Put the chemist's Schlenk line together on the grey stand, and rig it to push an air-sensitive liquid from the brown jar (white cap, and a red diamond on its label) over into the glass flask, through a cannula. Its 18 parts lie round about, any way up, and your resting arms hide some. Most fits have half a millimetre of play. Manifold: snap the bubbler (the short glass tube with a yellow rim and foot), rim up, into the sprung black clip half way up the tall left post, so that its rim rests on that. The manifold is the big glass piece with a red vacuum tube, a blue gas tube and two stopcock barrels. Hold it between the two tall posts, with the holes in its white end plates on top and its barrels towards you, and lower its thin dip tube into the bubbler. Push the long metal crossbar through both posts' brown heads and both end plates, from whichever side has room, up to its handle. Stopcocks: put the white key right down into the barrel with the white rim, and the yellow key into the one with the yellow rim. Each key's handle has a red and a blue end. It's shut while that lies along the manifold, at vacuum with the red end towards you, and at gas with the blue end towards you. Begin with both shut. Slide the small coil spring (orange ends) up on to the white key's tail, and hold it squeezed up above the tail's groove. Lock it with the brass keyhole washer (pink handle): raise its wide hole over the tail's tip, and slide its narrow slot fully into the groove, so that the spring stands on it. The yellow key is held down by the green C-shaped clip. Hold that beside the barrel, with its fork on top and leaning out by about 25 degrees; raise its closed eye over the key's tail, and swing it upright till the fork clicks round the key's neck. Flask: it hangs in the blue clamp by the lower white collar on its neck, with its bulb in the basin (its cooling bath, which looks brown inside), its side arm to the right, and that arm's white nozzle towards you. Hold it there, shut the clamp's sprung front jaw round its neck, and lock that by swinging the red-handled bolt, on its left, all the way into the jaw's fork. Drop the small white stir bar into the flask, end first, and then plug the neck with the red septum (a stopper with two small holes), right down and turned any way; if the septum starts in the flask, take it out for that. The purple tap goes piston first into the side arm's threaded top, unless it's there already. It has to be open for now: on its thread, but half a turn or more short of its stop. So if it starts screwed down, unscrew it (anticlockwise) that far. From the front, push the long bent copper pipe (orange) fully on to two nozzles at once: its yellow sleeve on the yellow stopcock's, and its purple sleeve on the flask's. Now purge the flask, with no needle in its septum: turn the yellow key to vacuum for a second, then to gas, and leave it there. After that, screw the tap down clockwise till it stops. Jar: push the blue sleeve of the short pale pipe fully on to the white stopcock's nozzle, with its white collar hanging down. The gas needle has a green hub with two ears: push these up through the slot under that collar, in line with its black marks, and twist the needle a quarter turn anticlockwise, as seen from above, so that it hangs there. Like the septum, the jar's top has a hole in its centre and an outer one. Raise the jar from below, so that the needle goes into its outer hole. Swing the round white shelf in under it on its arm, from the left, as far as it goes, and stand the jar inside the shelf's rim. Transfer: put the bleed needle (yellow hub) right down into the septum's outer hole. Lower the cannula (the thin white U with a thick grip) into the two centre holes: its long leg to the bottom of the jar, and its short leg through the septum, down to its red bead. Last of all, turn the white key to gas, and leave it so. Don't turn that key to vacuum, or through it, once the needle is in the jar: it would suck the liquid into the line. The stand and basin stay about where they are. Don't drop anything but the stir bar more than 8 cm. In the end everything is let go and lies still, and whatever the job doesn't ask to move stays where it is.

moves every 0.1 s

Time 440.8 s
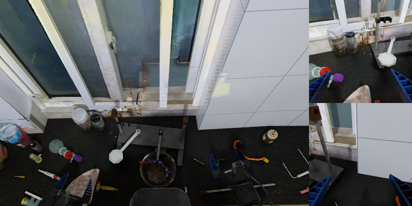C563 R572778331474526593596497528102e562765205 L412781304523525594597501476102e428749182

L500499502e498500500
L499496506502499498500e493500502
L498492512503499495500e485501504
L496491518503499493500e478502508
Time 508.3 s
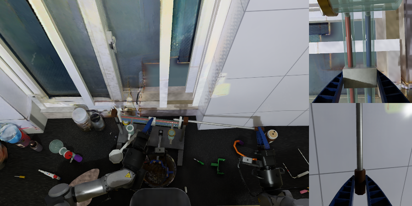C563 R608755351485475596494404474018e616714256 L492769366539500592500600500052e405761276

R473500504
R474500505
R473500505
R473500505
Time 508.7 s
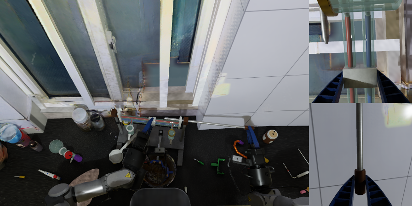C563 R597755352485475596494404474018e615715257 L492769366539500592500600500052e405761276

R473500504
R473500504
R473500505
R472500505
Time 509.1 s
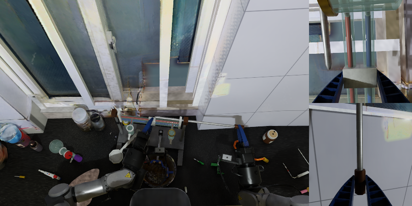C563 R587755354486475596494404474018e615717259 L492769366539500592500600500052e405761276

R472500504
R473500504
R473500505
R472500505
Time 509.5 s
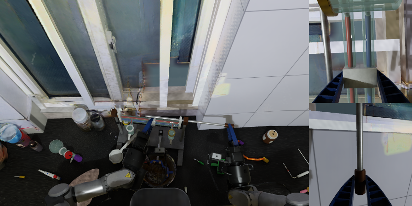C563 R576755355486475596494404474018e613721261 L492769366539500592500600500052e405761276

R472500504
R473500504
R473500504
R483499503
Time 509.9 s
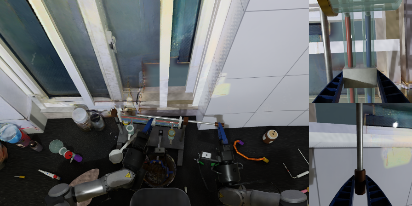C563 R566756356485475596495403474018e611725264 L492769366539500592500600500052e405761276

R485499502
R484499503
R483500503
R489500502
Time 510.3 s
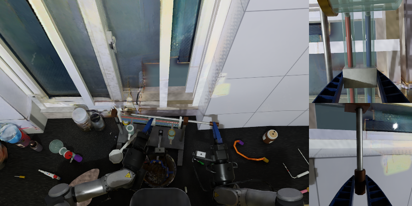C563 R561756357485475596495403474018e610728266 L492769366539500592500600500052e405761276

R491500501
R491499501
R491499501
R492500501
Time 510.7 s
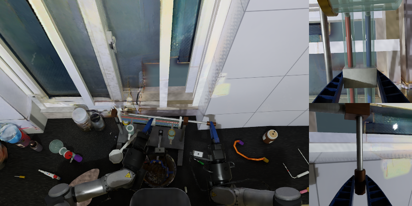C563 R558756358485476596495403475018e609729267 L492769366539500592500600500052e405761276

R493500501
R493500501
R493499501
R495499500
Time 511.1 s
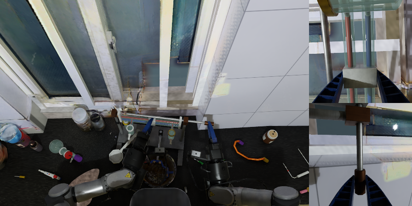C563 R556756358485476596495403475018e608730268 L492769366539500592500600500052e405761276

R497499500
hold
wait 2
R497500500
R495500501
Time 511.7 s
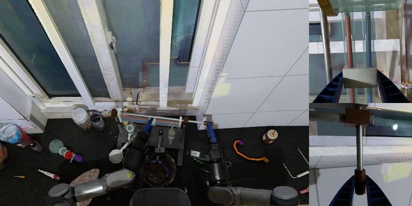C563 R555756358485475596495403474018e608731268 L492769366539500592500600500052e405761276

R494500501
R495500501
R496500501
R495500501
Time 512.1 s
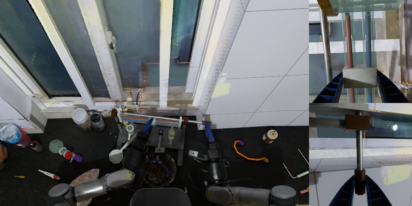C563 R553756358485475596495403474018e607732269 L492769366539500592500600500052e405761276

R494500501
R496500500
R496500500
R495500501
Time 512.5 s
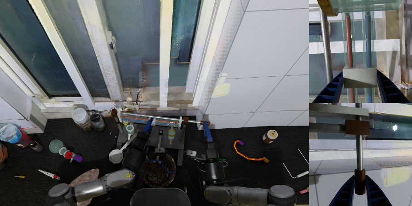C563 R551755358485475596495403474018e606733269 L492769366539500592500600500052e405761276

R494500501
R496500501
R496500501
R495500501
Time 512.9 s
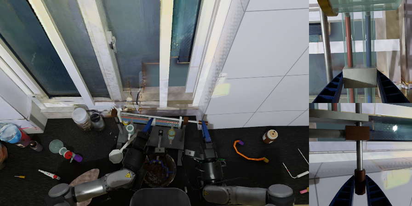C563 R549755359485475596495403474018e605734270 L492769366539500592500600500052e405761276

R494500501
R496500500
R496500500
R494500501
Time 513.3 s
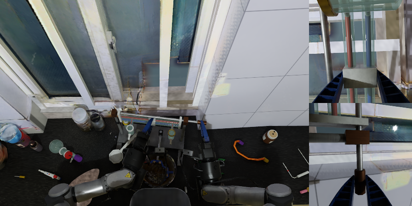C563 R548755359486475596495403474018e605735271 L492769366539500592500600500052e405761276

R493500501
R495500500
R495500500
R493500500
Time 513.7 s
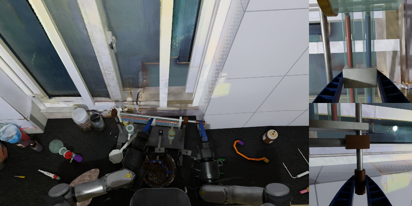C563 R546755359486475596495403474018e604736271 L492769366539500592500600499052e405761276

R492500501
R494500500
R494500500
R493500500
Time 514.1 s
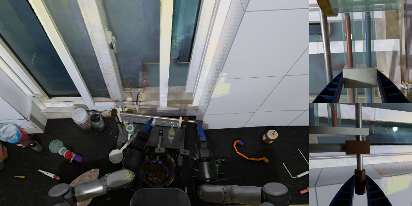C563 R544755359486475596495403474018e603737272 L492769366539500592500600499052e405761276

R492500501
R494500500
R494500500
R493500500
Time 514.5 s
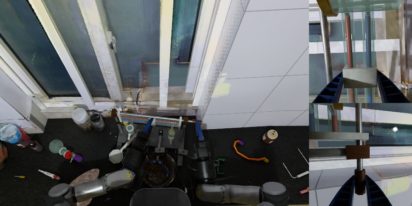C563 R543755360486475596495403475018e602738273 L492769366539500592500600500052e405761276

R492500501
R492500500
R493500500
R493500500
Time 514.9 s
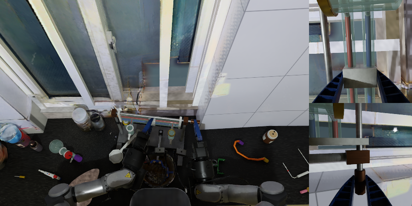C563 R541755360486475596495403475018e601739273 L492769366539500592500600500052e405761276

R492500500
R493500500
R493500500
R492500500
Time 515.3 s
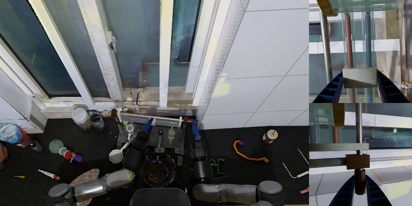C563 R539755360486475596495403475018e600740274 L492769366539500592500600500052e405761276

R492500500
R493500500
R495500500
R496500500
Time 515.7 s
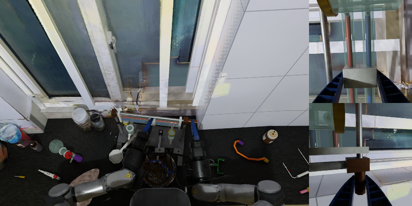C563 R538755360486475596495403475018e599741275 L492769366539500592500600500052e405761276

R496500500
R496500500
R496500500
R496500500
R496500500
R496500500
R496500499500498500515
R496500499500498500515
R497500500500499500512
R501502500
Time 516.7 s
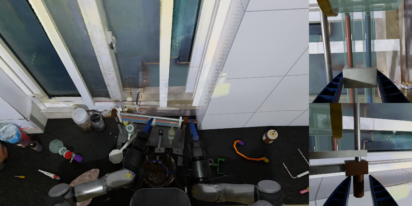C563 R536755360485475596496404474031e599741274 L492769366539500592500600500052e405761276

hold
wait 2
R502505489e502501495
R504510469e506503487
R504512464e507503484
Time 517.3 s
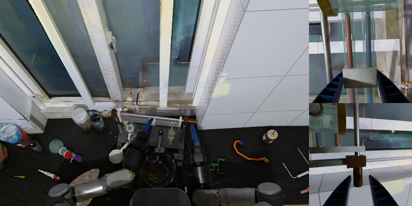C563 R538757353485474595496404473031e600742272 L492769366539500592500600500052e405761276

R503509480e504501491
R502502495
hold
hold
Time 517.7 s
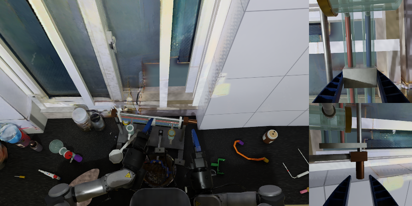C563 R538758350485475596496403474031e601742271 L492769366539500592500600500052e405761276

hold
L500500500500500500514
L500500500500500500510
L500500500500500500508
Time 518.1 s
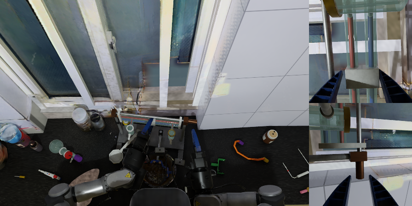C563 R538758350485475596496403474031e601742270 L492768366539500592500600500061e405761276

L499503500
L499503500
L499503500
L499502500
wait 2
L494502487e492501492
